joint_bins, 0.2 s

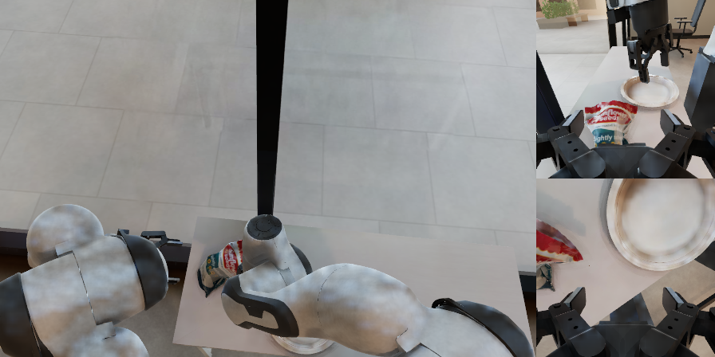R joints 34 14 6 -137 10 142 27, 337 69 154, -19 1 -98, -63 -77 12, 85. L joints -1 27 36 -133 -66 86 123, 402 282 202, 10 -94 -34, -100 -9 -5, 85. Camera 80 54 1240, 49 1 -87, 6 -100 2

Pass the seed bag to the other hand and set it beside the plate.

132 140 124 148 125 120 151 254 128 128 128 128 128 128 128 255
